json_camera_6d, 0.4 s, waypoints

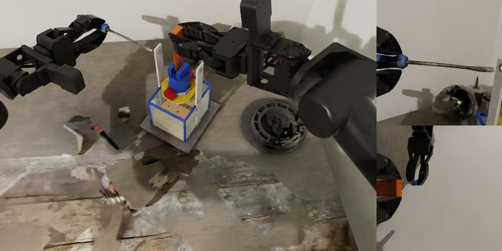R -20 -188 631, -79 -39 47, 59 -70 40, 26. L -223 -247 760, 57 -60 56, -3 67 75, 23. Camera 777, 0 -50 -86
{"right": {"position": [-0.020, -0.188, 0.631], "rotation": [-0.170, -0.592, -0.787, 0.585, -0.704, 0.403], "gripper": 0.026}, "left": {"position": [-0.223, -0.247, 0.760], "rotation": [0.818, 0.443, -0.367, -0.026, 0.666, 0.745], "gripper": 0.023}}

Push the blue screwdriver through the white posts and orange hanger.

{"right": {"position": [-0.020, -0.185, 0.634], "rotation": [-0.170, -0.595, -0.785, 0.583, -0.703, 0.407], "gripper": 0.000}, "left": {"position": [-0.222, -0.252, 0.759], "rotation": [0.820, 0.442, -0.363, -0.027, 0.664, 0.747], "gripper": 0.000}}
